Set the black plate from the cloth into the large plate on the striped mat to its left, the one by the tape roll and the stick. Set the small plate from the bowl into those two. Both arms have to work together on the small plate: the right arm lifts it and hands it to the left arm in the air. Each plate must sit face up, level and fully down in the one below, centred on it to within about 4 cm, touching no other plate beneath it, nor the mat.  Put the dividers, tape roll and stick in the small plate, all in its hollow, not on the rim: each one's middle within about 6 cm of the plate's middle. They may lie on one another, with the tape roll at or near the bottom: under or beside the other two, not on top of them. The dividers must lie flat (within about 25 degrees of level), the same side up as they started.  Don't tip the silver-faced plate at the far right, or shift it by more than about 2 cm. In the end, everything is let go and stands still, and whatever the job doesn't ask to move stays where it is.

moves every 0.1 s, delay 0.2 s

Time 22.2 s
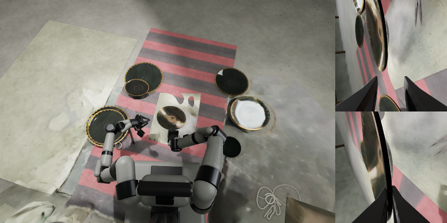C566 R510810350493553585492584447006e558706302 L471802360579552533458585467033e420763265

R492498502501495500495
R491498501501496500495
R490497502501496501495
R490497502501496501495
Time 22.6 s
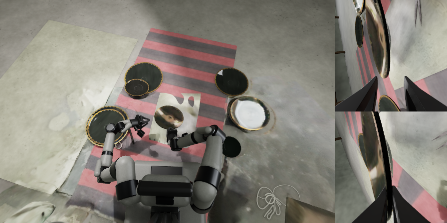C566 R507809351488553584495584446006e557705302 L471802360579552533458585467033e420763265

R493498502500496500495
R495499501e494496501
R497498501e495497501
R497498501
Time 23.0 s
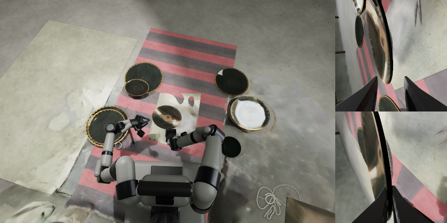C566 R505809352483553583497584446006e555704303 L471802360579552533458585467033e420763265

R498499500
R498499500
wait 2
L506504503498500499500
L513509505496500499500
L517511506496500499500
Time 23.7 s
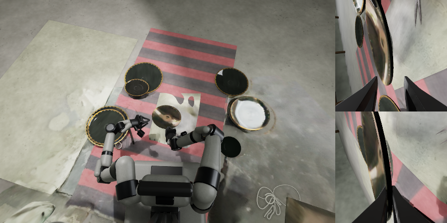C566 R505809352483553583498584446006e555703303 L471802360579552533458585466033e421763266

L515508508
L508505506
L508504505
L508504505
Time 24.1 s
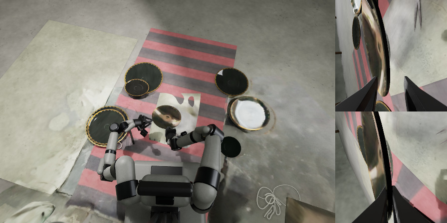C566 R505809352483553583498584446006e555703303 L476807361579553531459583463033e424764268

L509504505
L506501504
L504501504
L505501504
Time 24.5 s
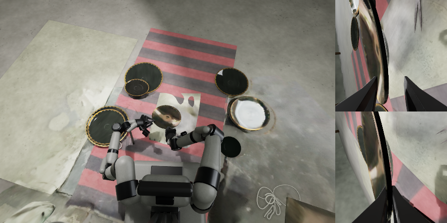C566 R505809352483553583498584446006e554703303 L479809362579553531459583463033e426765269

L506502504
L507502504
L506502504
L504500503500500499467
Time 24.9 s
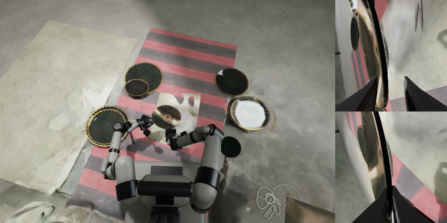C566 R504809352483552583498584446006e554703303 L480810363579553531459583463033e428766270

L502499502500500499467
L501498502500500499482
L500501500499500500495
L500501500499500500495
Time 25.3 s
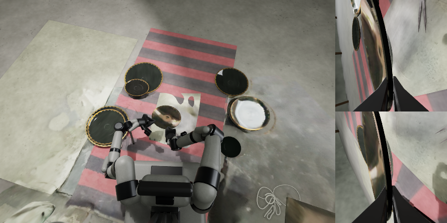C566 R504809352483553583498584446006e554703303 L481810363580552531460584463005e428766271

L500501500499500500495
hold
hold
hold
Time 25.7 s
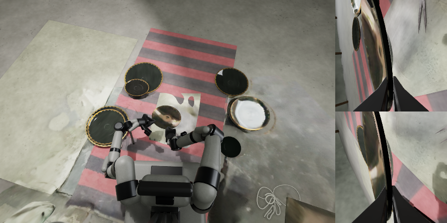C566 R504809352483553583498584446006e554703303 L482810364580552531460584463005e428765271

hold
R500500500500500500525
R500500500500500500525
R500500500500500500519
L501497501
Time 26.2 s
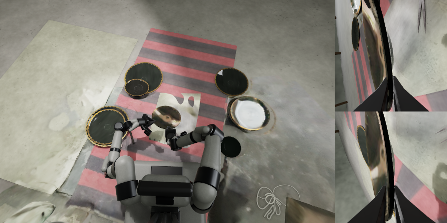C566 R504809352483552583498584446018e554703303 L481810363579553530459583462005e428765272

L501497501
L501498501
hold
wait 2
R502495491
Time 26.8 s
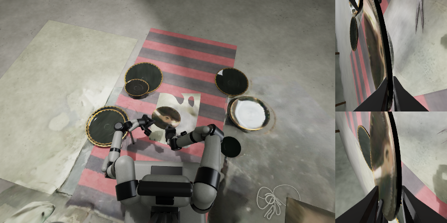C566 R504808352483552583498585447029e554703303 L481811363579553530459583462005e428765272

R504490483
R509486479 L489500498501496501495
R515485482501502499500 L478502495501492501495
R526490490499504498500 L467504490501489502495
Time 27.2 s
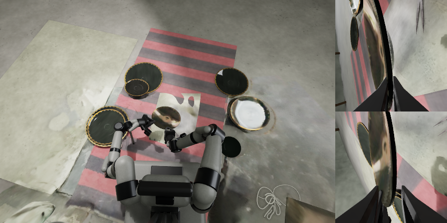C566 R503806347481552583496584446029e556701302 L481810363579553531460583462005e428766270

R532495498497505497500 L462507488500487502495
R534496504496506497500 L466505487500488501495
R533498502495506498500 L467505488501489501495
R532498501495506499500 L466504488501489501495
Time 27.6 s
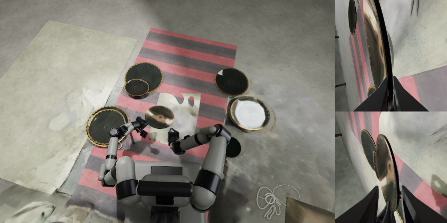C566 R511801344486553584495584446029e560696300 L469812361572554544464583458005e425768260

R536498502495507498500e521491489 L465503489501488501495
R525499501496505499500e517496492 L479502492501492500495
R523499502497504499500 L480502492501492500495
R525498502496504499500 L472501491501490501495
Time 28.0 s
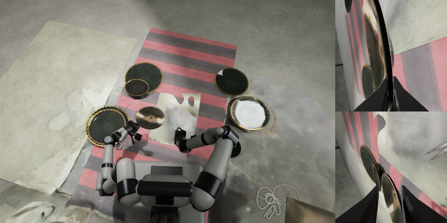C566 R523800345494558581491581442029e566691296 L454814358562554556470583453005e423770249

R532496504495506499500 L462500491502487502495
R523497503497504499500 L479502492501493501495
R523499501497504499500 L481502492501493500495
R528499500496505499500 L471500493501490501495
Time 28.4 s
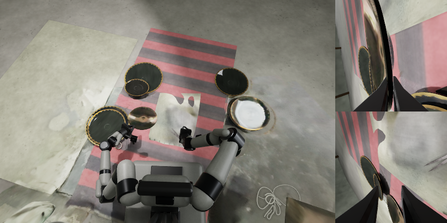C566 R532799346499561579487578439029e571689293 L443815355552555565475583451005e424771241

R536497503495507498500e517494487 L462501491502487502495
R527498502496505498500e514497490 L480502493501492500495
R523498503497504499540 L482502493501492500495
R525498502496504499540 L471500493502490501495
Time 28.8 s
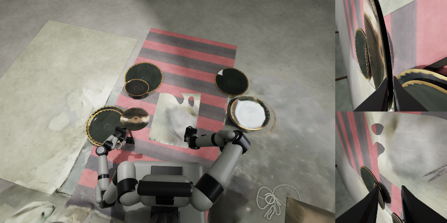C566 R542798347505565576483575436029e575686289 L431816352542555573480583449005e425772236

R533496505496506499540 L462500491502487502495e503500486
R524496505498505499526 L478503493500492501495
R524498501497504499514 L480504492500492501495
R528498500495505499505 L471500492502490501495
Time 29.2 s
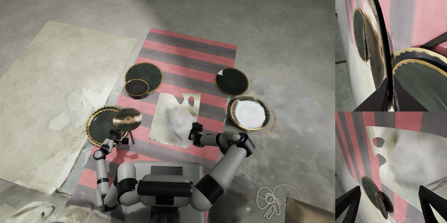C566 R551797348510568573480573435078e578684286 L420817350530554579487584448005e427772231

R536497502495507498500 L462499491503487502495
R526497502497505498500 L477503493501492501495
R523499499496504499500e509500492 L478505492500492501495
R528499499495505499500e510500491 L469504491501489501495
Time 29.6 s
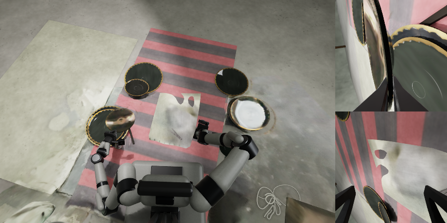C566 R561795350515571569476570433087e580683283 L410817347519552583492585449005e429773228

R535497503496507499500 L459503489501486502495
R524498502497505499500 L475503492500492501495
R523496502497505499500 L480508493501493501495
R530496503495506499500 L474513493501491501495
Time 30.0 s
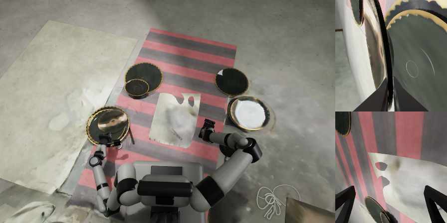C566 R571795350520574564472567432087e583682281 L398818344506551586498586449005e430774227

R532494505496506499500 L474514493500491501495
R528494504497506499500 L486516498501495501495
R521497502497504500500 L494520501
R517497502497504500500 L497520502
